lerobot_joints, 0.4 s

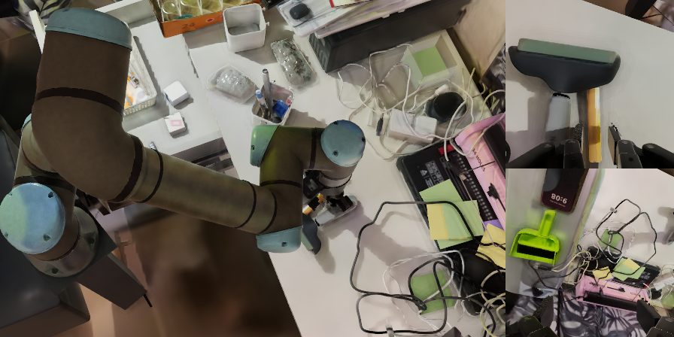R joints 44 -126 110 -95 -70 -41, 378 -368 433, 47 1 -88, 0 100 1, 88. L joints 46 -67 111 -133 -91 -42, 479 22 33, -3 0 -100, 3 100 0, 30. Camera 115 -175 1371, 21 24 -95, 76 -65 0
{"right_j1.pos": 44.3, "right_j2.pos": -126.0, "right_j3.pos": 109.9, "right_j4.pos": -94.8, "right_j5.pos": -70.0, "right_j6.pos": -41.0, "right_grip.pos": 100, "left_j1.pos": 46.1, "left_j2.pos": -67.0, "left_j3.pos": 111.0, "left_j4.pos": -133.4, "left_j5.pos": -91.3, "left_j6.pos": -41.8, "left_grip.pos": 34}

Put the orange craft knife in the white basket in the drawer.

{"right_j1.pos": 44.3, "right_j2.pos": -126.0, "right_j3.pos": 109.9, "right_j4.pos": -94.8, "right_j5.pos": -70.0, "right_j6.pos": -41.0, "right_grip.pos": 100, "left_j1.pos": 46.1, "left_j2.pos": -65.3, "left_j3.pos": 111.8, "left_j4.pos": -136.0, "left_j5.pos": -91.4, "left_j6.pos": -42.0, "left_grip.pos": 33}
